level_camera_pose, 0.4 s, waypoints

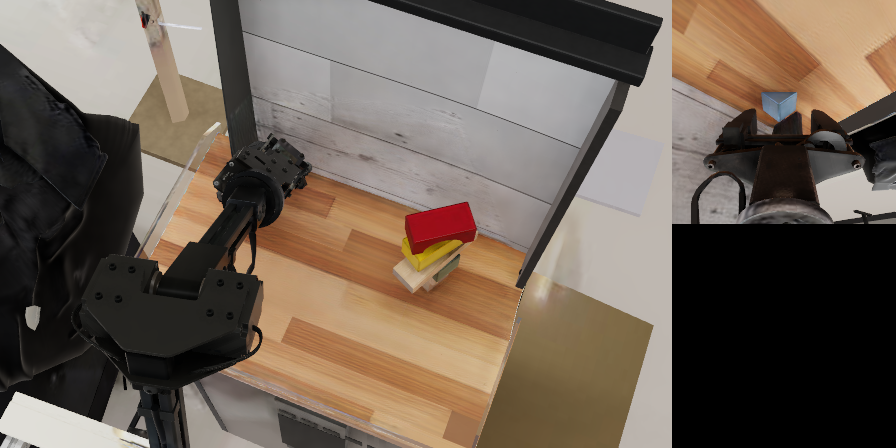R -81 819 433, -16 90 40, -94 -1 -35, 56. Camera 862, 0 90 43, 100 0 0
R480705358484590540406499465056

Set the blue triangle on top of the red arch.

R480707360485590541406499466056
